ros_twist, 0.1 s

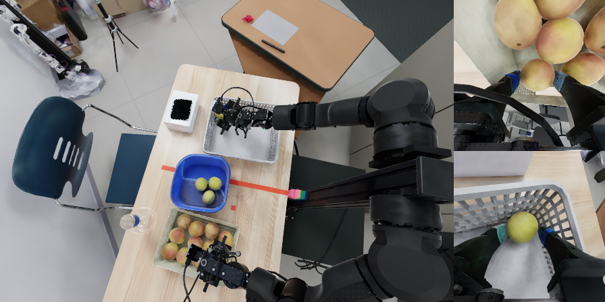R 424 -286 31, 56 -40 -73, -29 -91 29, 50. L 312 289 51, -10 14 -99, -19 -97 -11, 53. Camera 314 132 850, 6 -29 -95, -98 -20 0

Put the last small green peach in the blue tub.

right_twist: {linear: {x: 0.000, y: 0.000, z: 0.000}, angular: {x: 0.01, y: -0.04, z: -0.01}}
right_gripper: {position: 0.018}
left_twist: {linear: {x: 0.001, y: 0.000, z: 0.004}, angular: {x: 0.00, y: 0.00, z: 0.00}}
left_gripper: {position: 0.063}
